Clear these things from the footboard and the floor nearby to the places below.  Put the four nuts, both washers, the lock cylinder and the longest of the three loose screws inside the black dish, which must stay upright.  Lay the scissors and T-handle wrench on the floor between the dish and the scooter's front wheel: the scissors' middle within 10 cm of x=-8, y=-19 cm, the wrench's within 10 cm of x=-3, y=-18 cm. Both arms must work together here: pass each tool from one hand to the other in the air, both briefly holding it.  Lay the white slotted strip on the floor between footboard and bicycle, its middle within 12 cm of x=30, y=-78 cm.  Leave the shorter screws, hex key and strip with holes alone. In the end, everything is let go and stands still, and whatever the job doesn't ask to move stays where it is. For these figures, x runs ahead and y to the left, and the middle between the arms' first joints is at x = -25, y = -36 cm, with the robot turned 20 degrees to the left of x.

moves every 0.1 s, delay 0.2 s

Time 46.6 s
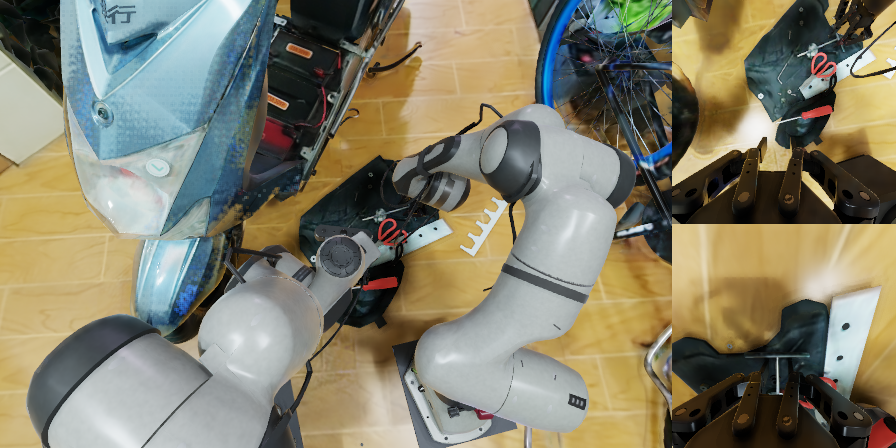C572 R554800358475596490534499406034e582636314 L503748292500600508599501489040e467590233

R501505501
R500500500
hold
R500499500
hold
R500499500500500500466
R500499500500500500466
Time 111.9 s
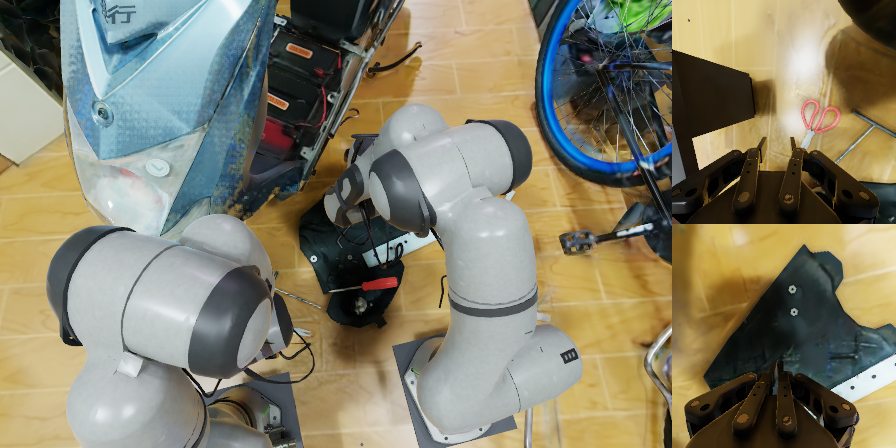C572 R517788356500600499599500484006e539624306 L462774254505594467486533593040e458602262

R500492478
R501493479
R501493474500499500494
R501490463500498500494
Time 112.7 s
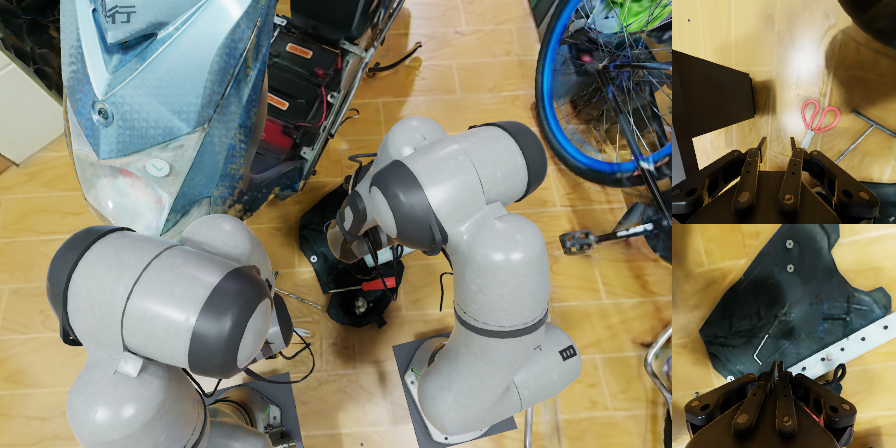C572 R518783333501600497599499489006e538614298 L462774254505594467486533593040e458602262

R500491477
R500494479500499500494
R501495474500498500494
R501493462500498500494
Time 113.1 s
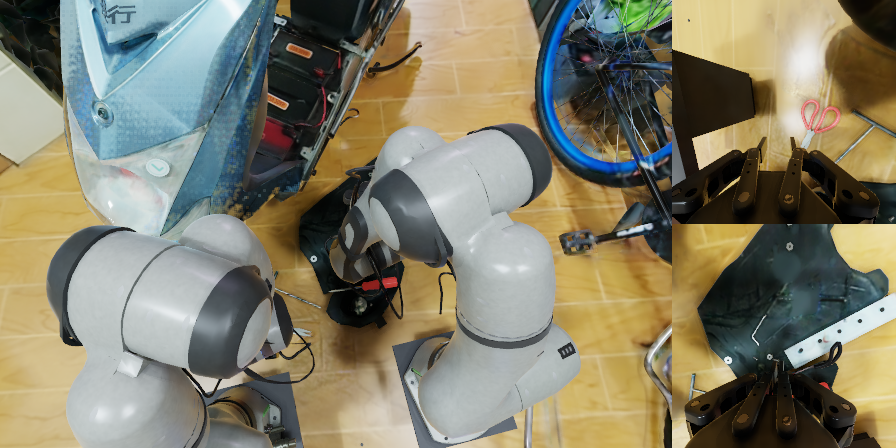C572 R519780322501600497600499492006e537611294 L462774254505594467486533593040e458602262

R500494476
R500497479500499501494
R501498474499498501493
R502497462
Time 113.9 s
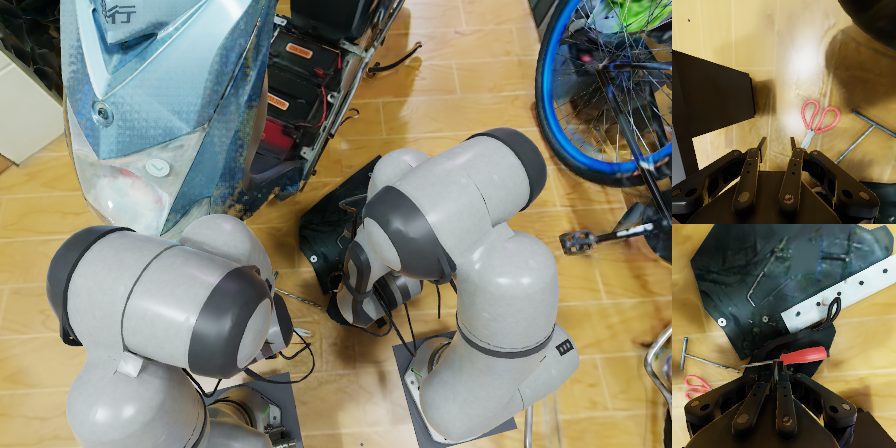C572 R520778299500600495600499496006e534608290 L462774254505594467486533593040e458602262

R500504472500499500494
R500510472500498500493
R500511475
R499518485
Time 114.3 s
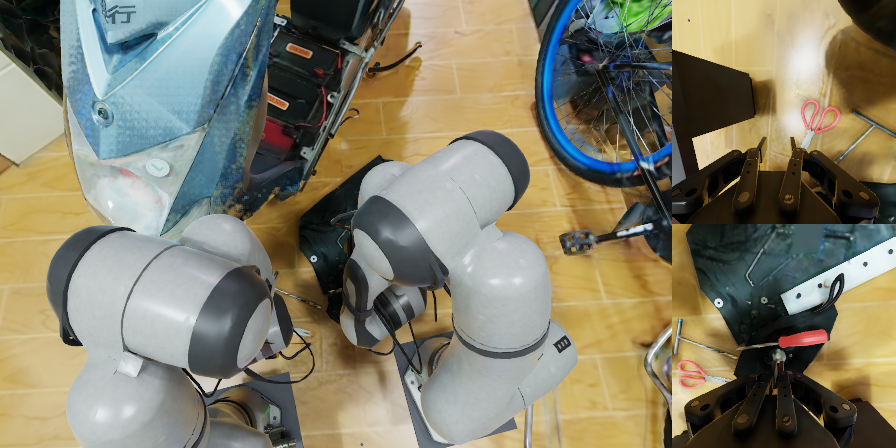C572 R520779287501600495600499499006e530610290 L462774254505594467486533593040e458602262

R498524494
R499528495
R500515497
R499509501
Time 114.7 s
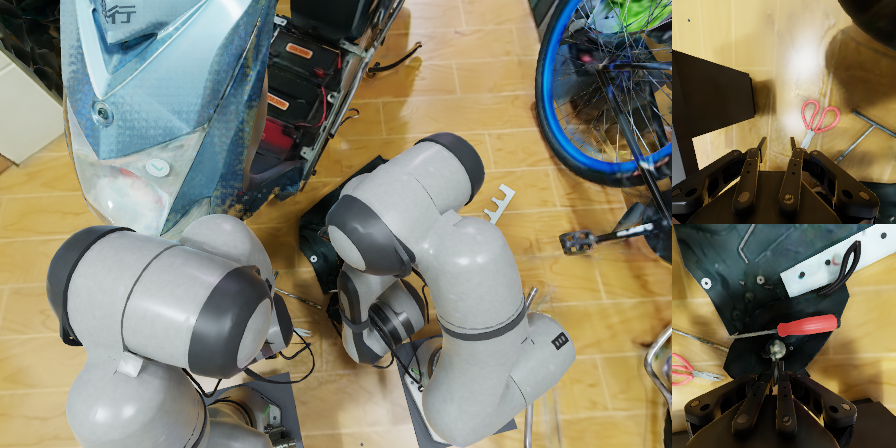C572 R520787281501600495600499500006e523621295 L462774254505594467486533593040e458602262

R499510503
R500514502
R499512502
R499507502
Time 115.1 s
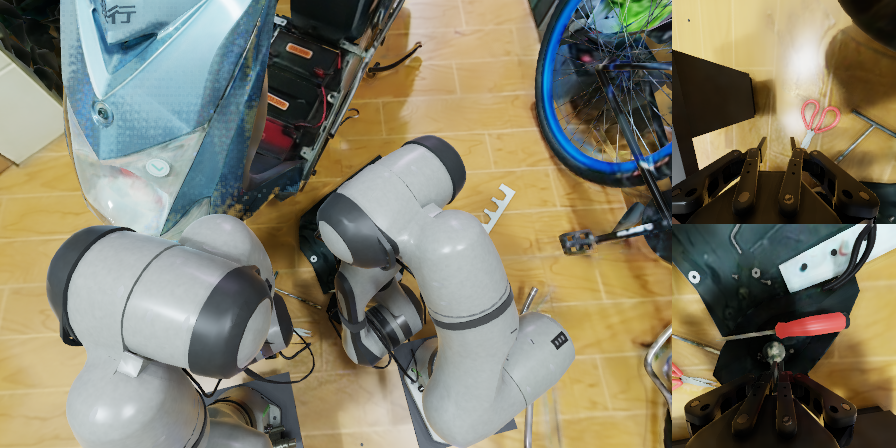C572 R521793280501600495600499500006e520628298 L462774254505594467486533593040e458602262

R499507501
R499508501
R499508501
R499507502
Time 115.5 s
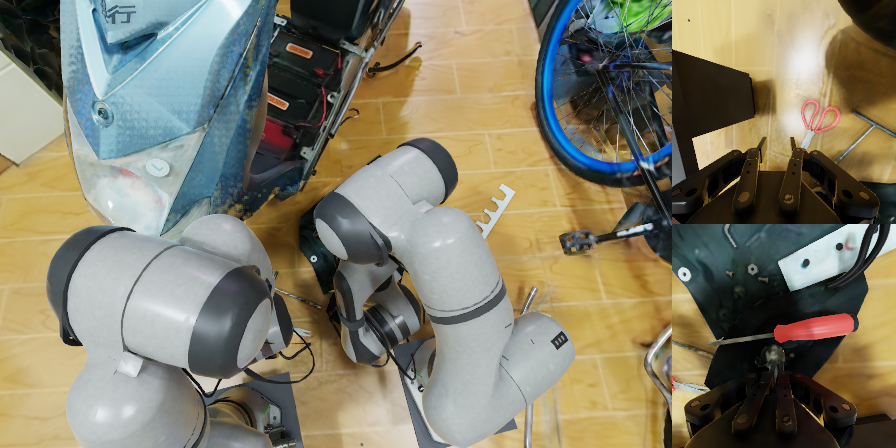C572 R521796281501600495600499500006e519633300 L462774254505594467486533593040e458602262

R499503501
hold
hold
hold
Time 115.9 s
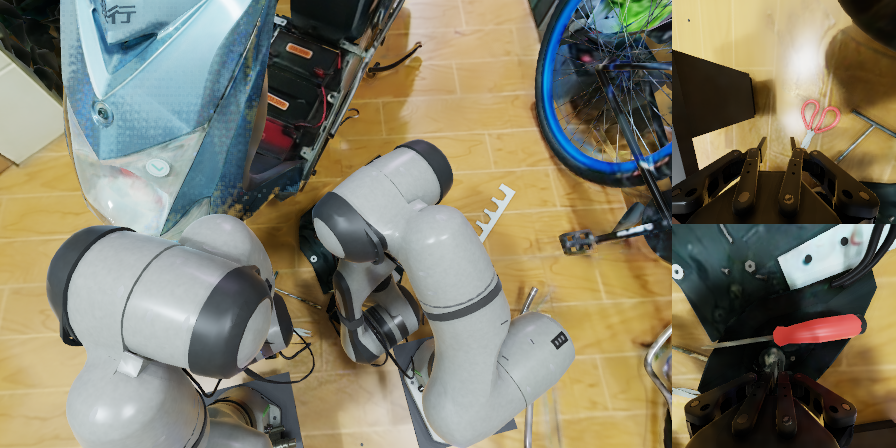C572 R520799281501600495600499500006e518636301 L462774254505594467486533593040e458602262

hold
hold
hold
hold
hold
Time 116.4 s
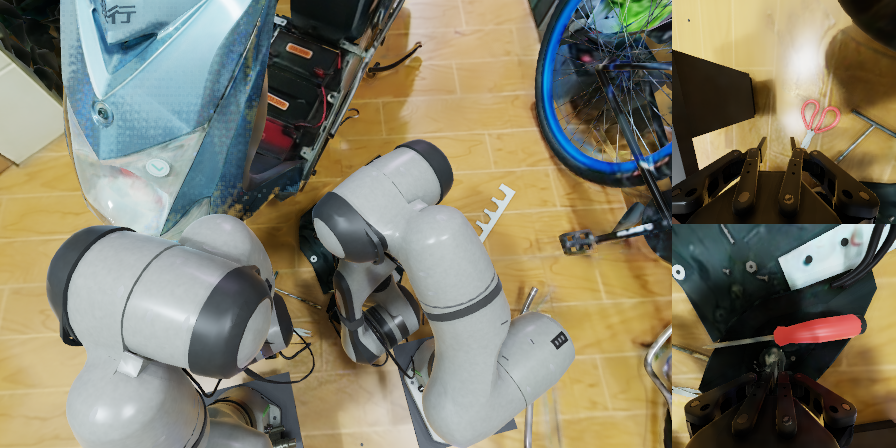C572 R520799281501600495600499500006e518636301 L462774254505594467486533593040e458602262

R500500500500500500524
R500500500499500500524
R500482500499500500523
R500465500500500500514
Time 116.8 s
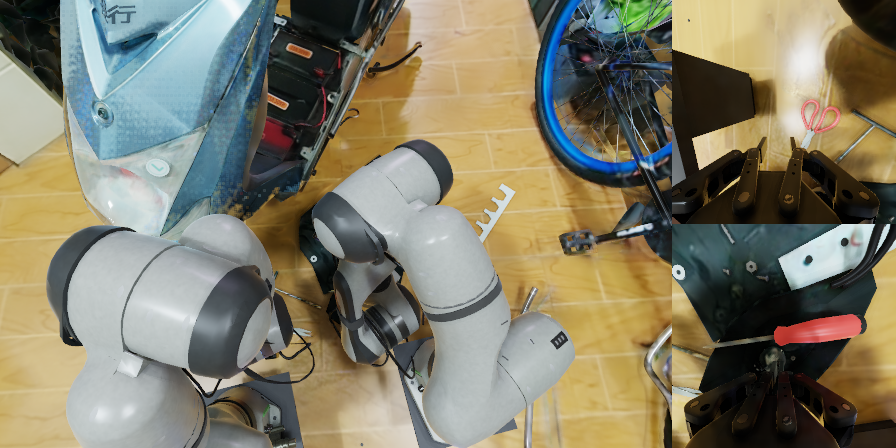C572 R520799281501600495600499500011e519634300 L462774254505594467486533593040e458602262

R501449504500500500505
R502449506
R502465520499502500500
R504480528499503500500
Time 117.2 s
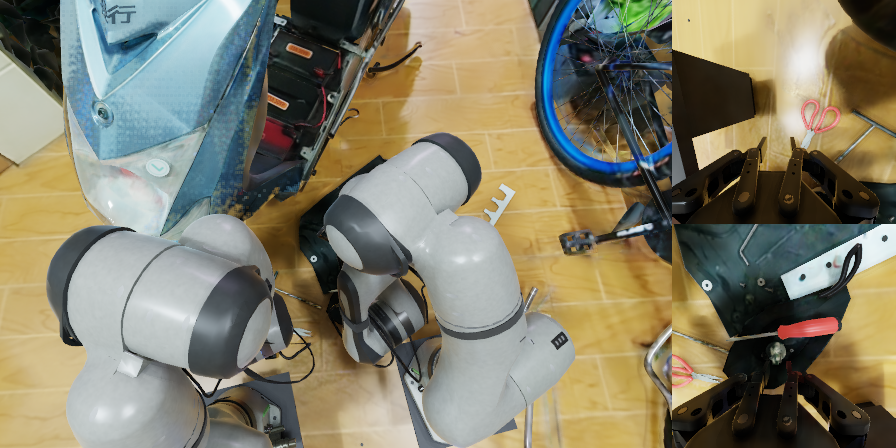C572 R520784283501600496600499500030e524619294 L462774254505594467486533593040e458602262

R504492531500503500500
R504496532500503500500
R502498532500502500500
R503501535500502500500
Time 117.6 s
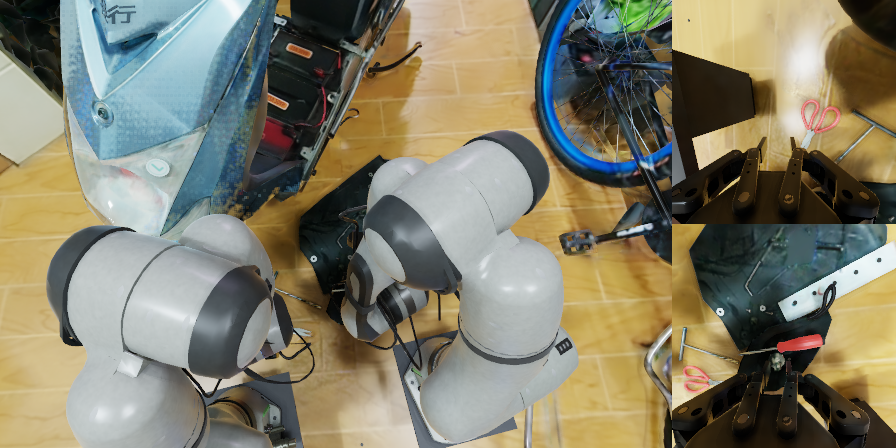C572 R521775294500600496600499495029e535606287 L462774254505594467486533593040e458602262

R504503536500503500500
R503505534
R503506534500502500500
R504507535500503500500
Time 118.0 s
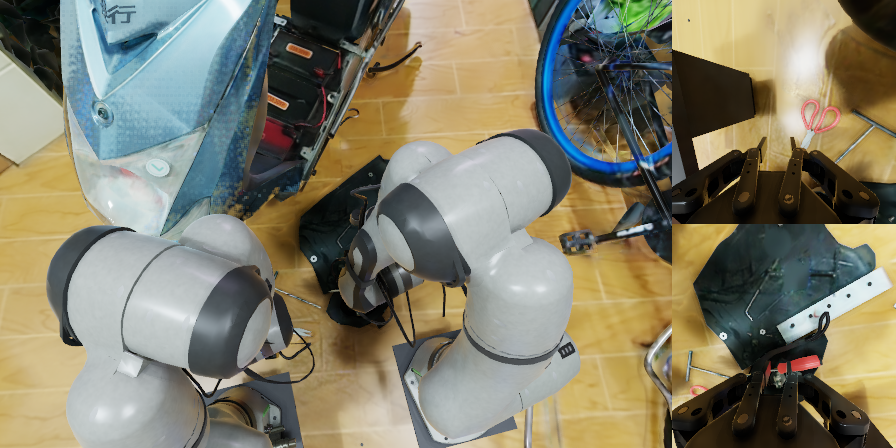C572 R522775308500600497600499491029e539605289 L462774254505594467486533593040e458602262

R503508534500503500500
R503509534
R503510534500502500500
R504511534500503500500
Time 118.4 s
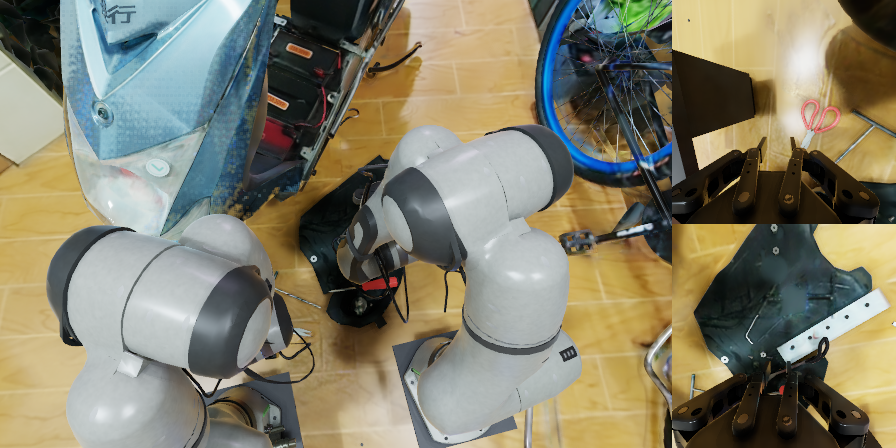C572 R524777323500600497599499487029e541608294 L462774254505594467486533593040e458602262

R503511533500503500500
R503512533500502500500
R503511534500502500500
R503511534500503500500
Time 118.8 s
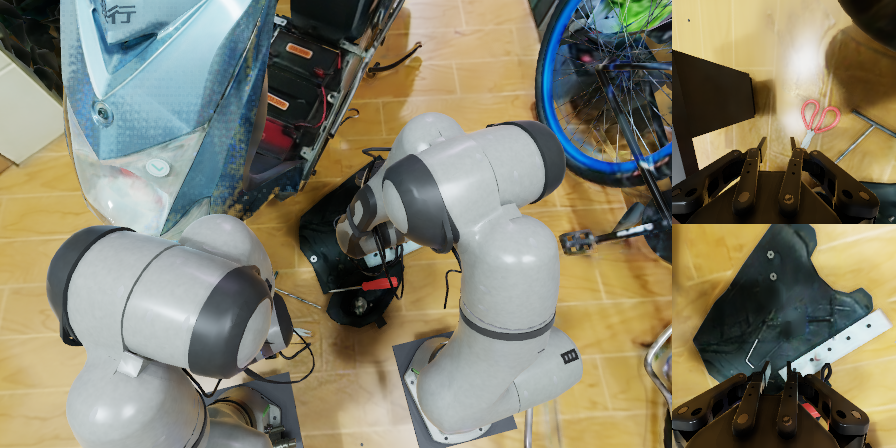C572 R525781337500600498598499483029e542614299 L462774254505594467486533593040e458602262

R503511534500503500500
R502511534500503500500
R502512533
R503512534500503500500
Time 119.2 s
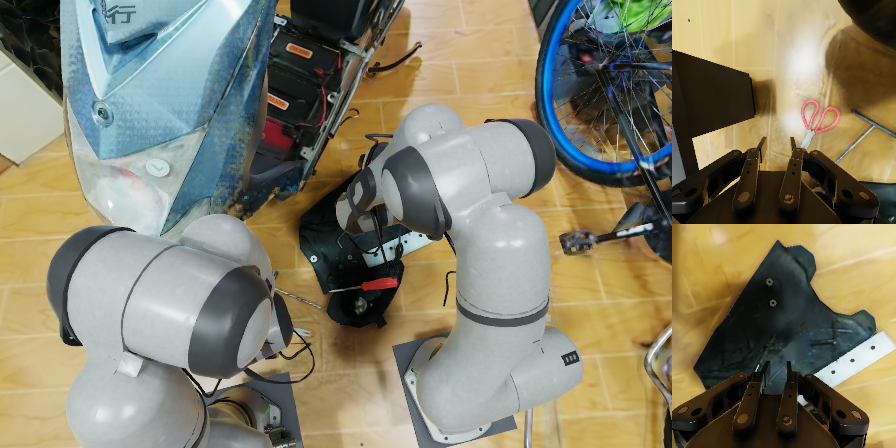C572 R526785351501600499598499478029e543620304 L462774254505594467486533593040e458602262

R504512534500503500500
R503511531500503500500
R500507519
R500507514
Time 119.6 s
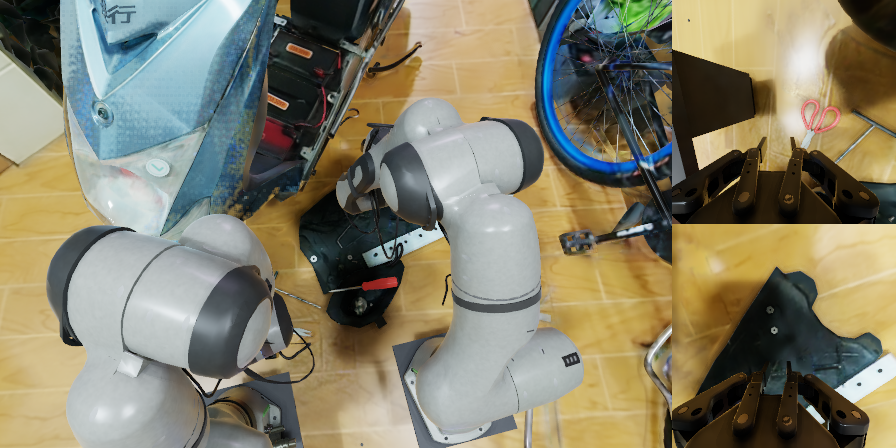C572 R527789365501600500597499474029e543626309 L462774254505594467486533593040e458602262

R501508513500501501500
R502510515
R502509512
R499506509
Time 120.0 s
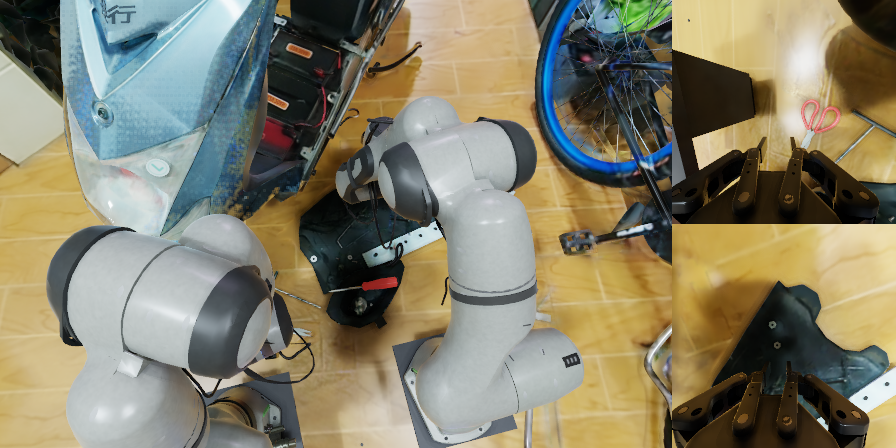C572 R528792372501600500596499473029e543631311 L462774254505594467486533593040e458602262

R498504508
R500505507499501500500
R501505506
R501505507
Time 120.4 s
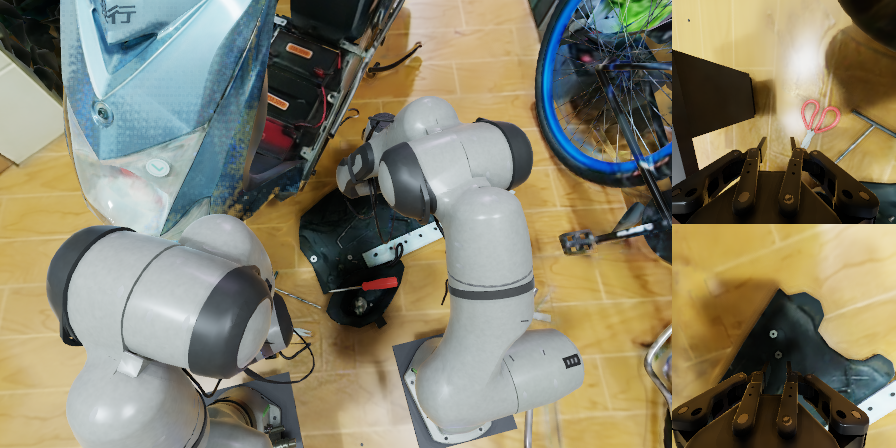C572 R528794375501600500596499472029e544634313 L462774254505594467486533593040e458602262

R500504506
R500503503
R500502501
hold
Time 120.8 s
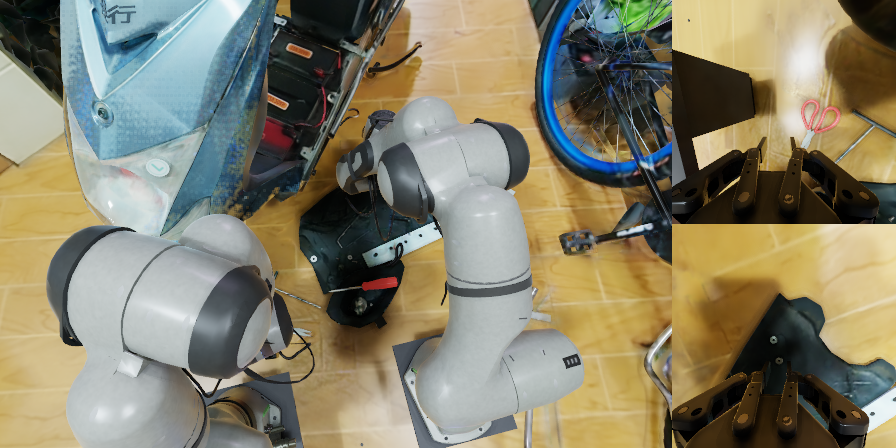C572 R528795378501600499596499472029e544636313 L462774254505594467486533593040e458602262

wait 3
R500504500
R500507500501501501500
R499507500
R499507501
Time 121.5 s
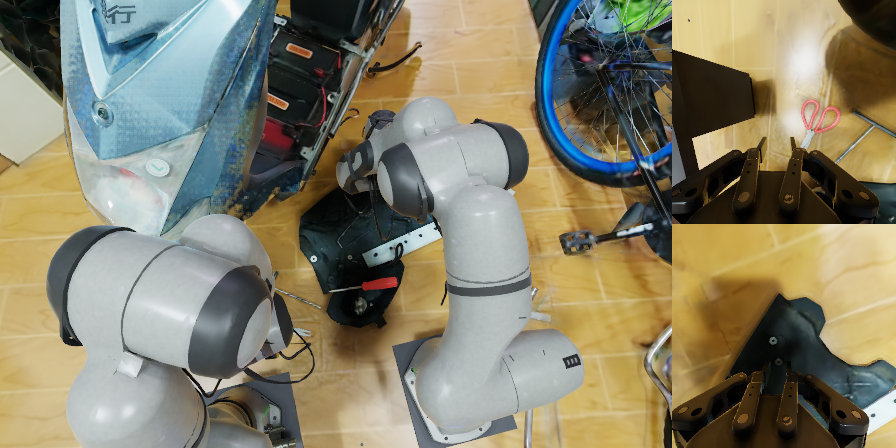C572 R528796378501600499596499472029e544637314 L462774254505594467486533593040e458602262

R499506501
R500506501
R500507500
R500507501
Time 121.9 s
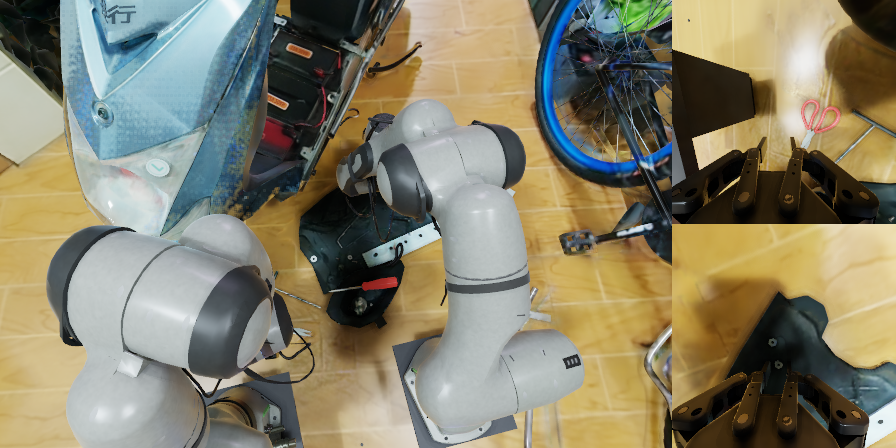C572 R528799378501600500596499471029e544639315 L462774254505594467486533593040e458602262

R499506501
R499506501
R499506500
R499507500
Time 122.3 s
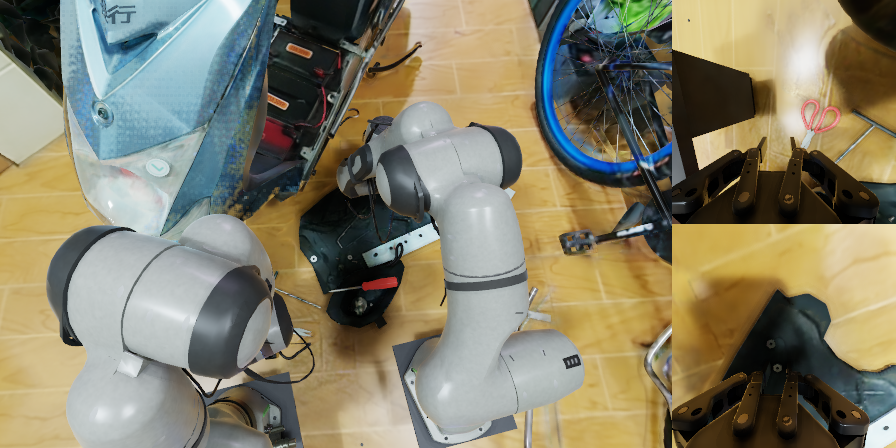C572 R528801378501600500596499471029e544641315 L462774254505594467486533593040e458602262

R500500500
hold
R500499500
hold
R500499500500500500470
R500500500500500500470
R500500500500500500473
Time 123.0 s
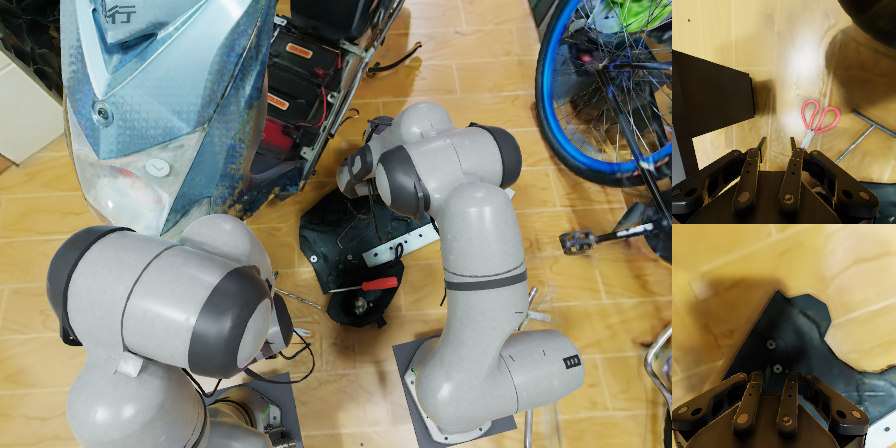C572 R528801378501600500596499471028e544642315 L462774254505594467486533593040e458602262

R500500499500500500482
R500500499500500500488
R500500499500500500488
R499483494500499500488
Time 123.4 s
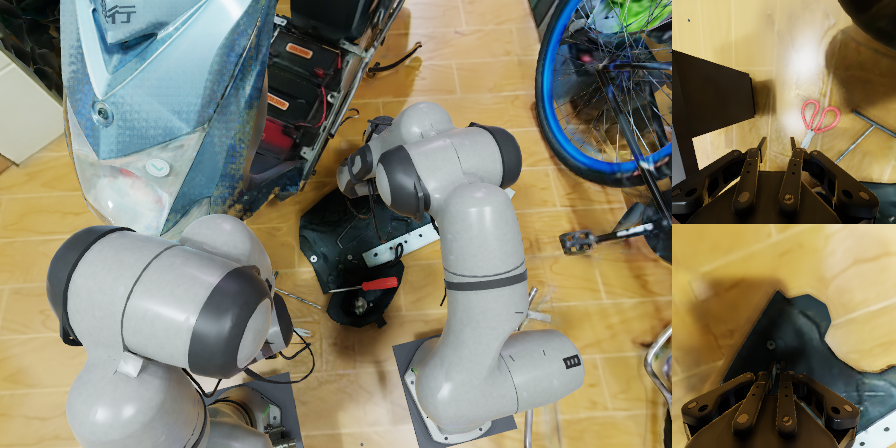C572 R528801378501600500596499471012e544640315 L462774254505594467486533593040e458602262

R498466490
R497465478499498500490
R496479468499497500490
R496492465500497500490
R496492467501497500490
